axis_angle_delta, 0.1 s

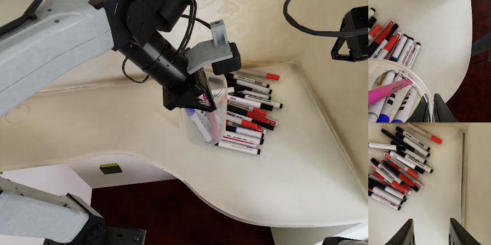R 316 -205 294, 46 17 -87, 34 -94 -1, 32. L 230 13 228, 3 -60 -80, -96 -24 15, 6. Camera -57 -6 600, 54 13 -83, 15 -99 -6

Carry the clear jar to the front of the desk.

right position: 0.0 0.0 0.0; gripper: 3.2
left position: -1.9 -2.5 -0.5; rotation: 0.41 0.16 0.90 4.7; gripper: 0.0
